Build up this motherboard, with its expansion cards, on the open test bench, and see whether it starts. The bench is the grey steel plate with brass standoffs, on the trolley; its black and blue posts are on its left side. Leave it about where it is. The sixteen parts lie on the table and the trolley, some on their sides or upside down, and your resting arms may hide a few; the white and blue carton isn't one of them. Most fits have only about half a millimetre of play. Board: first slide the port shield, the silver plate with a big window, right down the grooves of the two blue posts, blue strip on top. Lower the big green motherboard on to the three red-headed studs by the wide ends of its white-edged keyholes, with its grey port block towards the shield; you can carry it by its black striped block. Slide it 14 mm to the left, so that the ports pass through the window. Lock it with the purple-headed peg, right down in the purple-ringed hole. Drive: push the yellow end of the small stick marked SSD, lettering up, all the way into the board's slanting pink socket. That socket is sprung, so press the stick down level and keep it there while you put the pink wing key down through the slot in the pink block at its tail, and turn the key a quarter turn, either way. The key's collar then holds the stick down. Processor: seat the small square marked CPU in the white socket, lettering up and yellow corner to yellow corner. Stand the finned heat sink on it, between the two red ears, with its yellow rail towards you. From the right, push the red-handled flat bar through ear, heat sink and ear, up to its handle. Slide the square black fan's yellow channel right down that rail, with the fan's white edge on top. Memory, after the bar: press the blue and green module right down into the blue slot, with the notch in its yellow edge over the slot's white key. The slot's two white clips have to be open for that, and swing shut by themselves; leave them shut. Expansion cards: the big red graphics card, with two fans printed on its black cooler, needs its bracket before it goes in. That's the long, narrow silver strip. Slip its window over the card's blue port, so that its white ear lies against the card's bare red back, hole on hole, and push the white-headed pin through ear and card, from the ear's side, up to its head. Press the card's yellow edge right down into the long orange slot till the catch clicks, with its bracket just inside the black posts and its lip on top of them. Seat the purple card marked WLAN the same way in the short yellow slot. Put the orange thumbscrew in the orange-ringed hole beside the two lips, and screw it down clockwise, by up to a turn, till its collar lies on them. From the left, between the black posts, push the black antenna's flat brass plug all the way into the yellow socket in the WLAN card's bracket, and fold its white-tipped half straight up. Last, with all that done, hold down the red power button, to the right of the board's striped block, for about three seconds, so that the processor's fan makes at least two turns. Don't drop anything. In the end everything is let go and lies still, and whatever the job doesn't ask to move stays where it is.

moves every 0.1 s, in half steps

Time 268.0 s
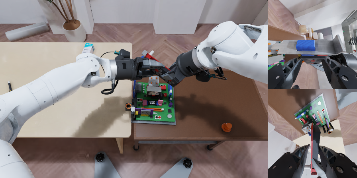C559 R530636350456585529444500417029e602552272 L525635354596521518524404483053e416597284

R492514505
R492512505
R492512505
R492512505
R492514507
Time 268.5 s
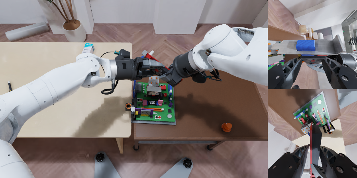C559 R528639351456585529445500417029e601553274 L525635354596521518524404483053e416597284

R496508504500502500471
R498504502500502500471
R498500500500500500483
R500500498500500500483
R500500498500500500483
R498500500
R498500500
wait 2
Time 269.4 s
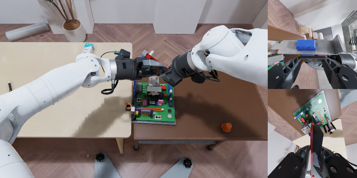C559 R528640352457585530444500417018e600553275 L525635355596521518524404483053e415597284

L500500500500500500514
L500498500500500500514
L480496495500500500512
L461494493
L455492493
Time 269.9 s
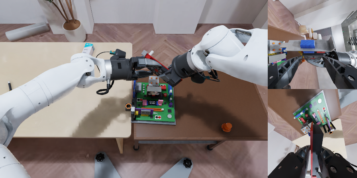C559 R528640352456585530444500417018e600553275 L520634354596520518523404483066e413597281

L459492491
R501514492500492494490 L456508477500498506500
R503526486499486490490 L453522463501498510500
R505534482497482488490 L467538452501500510500
R507534480497482488490 L481548451501498508500
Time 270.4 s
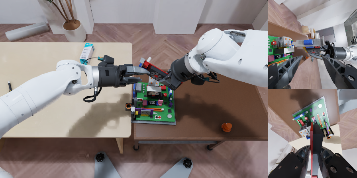C559 R528645348460588524453503412018e598553276 L510638347595525520529406482066e406596273

R505532480497484488490 L489552449499498508500
R505534478497482488490 L493556448499500508500
R504538476495480488490 L499558448e486520475
R507536478495480490490 L499558450498500504500e488520475
R505536480497480490490 L499556450496498506500
